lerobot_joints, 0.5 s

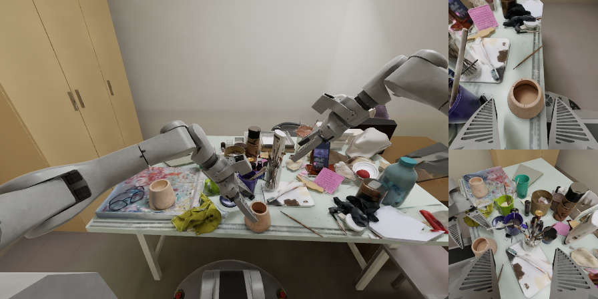R joints -28 -63 -39 -96 18 -55 77, 344 -251 246, 28 50 -82, 87 -50 0, 119. L joints 33 36 61 -105 -17 53 -57, 229 -73 82, 1 -58 -82, -100 -2 0, 114. Base. Camera -237 25 593, 86 0 -50, 0 -100 -1
{"right_j1.pos": -27.8, "right_j2.pos": -63.3, "right_j3.pos": -38.9, "right_j4.pos": -96.0, "right_j5.pos": 17.9, "right_j6.pos": -55.4, "right_j7.pos": 76.9, "right_grip.pos": 99, "left_j1.pos": 33.0, "left_j2.pos": 35.9, "left_j3.pos": 60.6, "left_j4.pos": -104.7, "left_j5.pos": -16.8, "left_j6.pos": 52.7, "left_j7.pos": -57.2, "left_grip.pos": 95, "forward.pos": 0.0, "left.pos": 0.0, "turn_left.pos": 0.0}

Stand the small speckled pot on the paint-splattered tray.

{"right_j1.pos": -27.8, "right_j2.pos": -63.3, "right_j3.pos": -38.9, "right_j4.pos": -96.0, "right_j5.pos": 17.9, "right_j6.pos": -55.4, "right_j7.pos": 76.9, "right_grip.pos": 99, "left_j1.pos": 32.3, "left_j2.pos": 35.2, "left_j3.pos": 61.3, "left_j4.pos": -103.5, "left_j5.pos": -16.6, "left_j6.pos": 51.6, "left_j7.pos": -57.8, "left_grip.pos": 95, "forward.pos": -0.3, "left.pos": 0.2, "turn_left.pos": 0.0}
